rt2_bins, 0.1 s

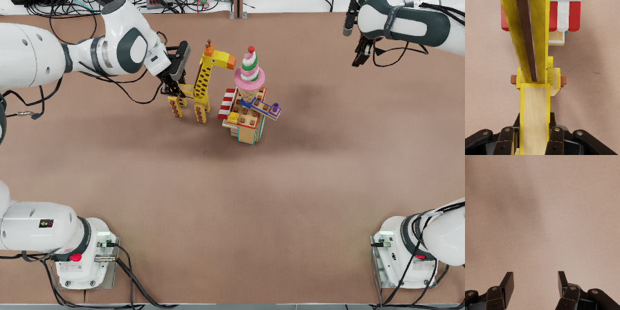R 580 -396 204, 0 0 -100, 96 -30 0, 57. L 479 205 163, -9 -34 -94, -96 27 0, 32. Camera -89 23 1038, 35 1 -94, 0 -100 -1

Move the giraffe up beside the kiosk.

0 128 128 128 128 128 128 94 128 127 126 128 128 128 254
